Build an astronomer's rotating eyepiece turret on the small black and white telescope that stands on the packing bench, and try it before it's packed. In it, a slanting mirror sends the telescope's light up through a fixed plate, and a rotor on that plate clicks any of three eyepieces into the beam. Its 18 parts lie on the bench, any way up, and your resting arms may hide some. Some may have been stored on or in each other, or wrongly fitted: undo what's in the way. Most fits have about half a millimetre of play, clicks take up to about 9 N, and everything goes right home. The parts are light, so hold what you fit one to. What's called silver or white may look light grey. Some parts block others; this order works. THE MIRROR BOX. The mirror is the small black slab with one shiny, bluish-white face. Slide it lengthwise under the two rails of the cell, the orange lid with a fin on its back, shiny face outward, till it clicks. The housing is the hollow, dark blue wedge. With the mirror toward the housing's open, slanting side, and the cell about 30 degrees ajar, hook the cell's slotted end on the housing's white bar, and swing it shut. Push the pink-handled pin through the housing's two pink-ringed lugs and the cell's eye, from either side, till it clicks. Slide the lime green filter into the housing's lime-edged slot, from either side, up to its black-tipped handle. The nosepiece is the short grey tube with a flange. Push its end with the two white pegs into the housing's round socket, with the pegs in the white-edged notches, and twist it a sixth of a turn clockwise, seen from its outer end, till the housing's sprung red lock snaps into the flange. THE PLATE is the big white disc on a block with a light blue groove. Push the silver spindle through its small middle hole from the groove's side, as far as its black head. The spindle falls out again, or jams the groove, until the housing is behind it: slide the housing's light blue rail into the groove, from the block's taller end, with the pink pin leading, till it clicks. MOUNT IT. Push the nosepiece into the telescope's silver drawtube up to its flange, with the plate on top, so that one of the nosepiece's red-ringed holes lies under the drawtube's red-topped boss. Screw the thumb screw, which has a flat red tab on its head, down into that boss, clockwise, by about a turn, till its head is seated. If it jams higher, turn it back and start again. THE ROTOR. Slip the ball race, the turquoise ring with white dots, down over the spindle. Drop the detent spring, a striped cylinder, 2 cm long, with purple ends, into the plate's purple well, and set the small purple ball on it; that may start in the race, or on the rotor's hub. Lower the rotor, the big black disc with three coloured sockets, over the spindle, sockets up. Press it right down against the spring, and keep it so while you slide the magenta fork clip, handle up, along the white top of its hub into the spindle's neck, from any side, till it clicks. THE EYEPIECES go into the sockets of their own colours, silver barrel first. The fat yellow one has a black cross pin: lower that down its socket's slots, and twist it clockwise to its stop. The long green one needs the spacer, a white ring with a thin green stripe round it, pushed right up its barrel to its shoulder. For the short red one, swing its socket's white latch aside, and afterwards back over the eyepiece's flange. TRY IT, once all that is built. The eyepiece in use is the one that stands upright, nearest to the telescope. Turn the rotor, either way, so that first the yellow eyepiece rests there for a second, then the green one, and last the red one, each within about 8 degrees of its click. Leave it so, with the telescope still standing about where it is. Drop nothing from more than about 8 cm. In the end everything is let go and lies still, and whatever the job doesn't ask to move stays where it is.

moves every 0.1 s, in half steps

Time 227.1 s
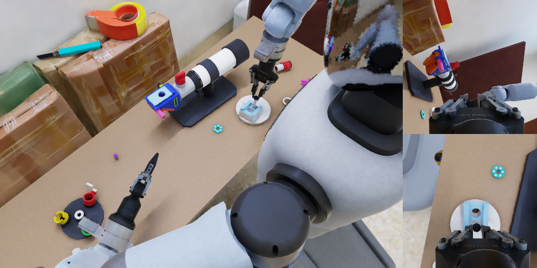C559 R549719417490598486418500557017e575556420 L473688350541485590523406474019e444615249

R500508503
R500510503
R500508503
R500508503
R498508504
